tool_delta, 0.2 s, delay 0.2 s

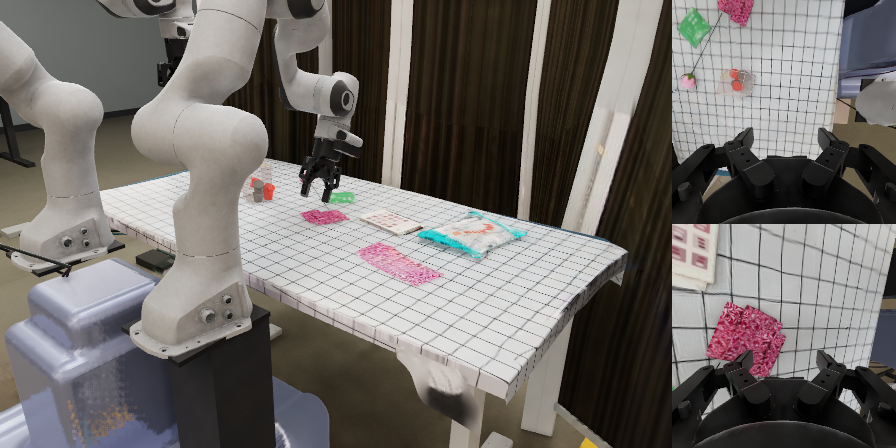R -57 459 1360, -25 91 -33, -57 -41 -71, 85. L -399 210 1454, 2 100 3, -63 3 -77, 85. Camera 524, 0 37 93, 100 0 0

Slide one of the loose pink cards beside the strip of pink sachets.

R484516546501499500500
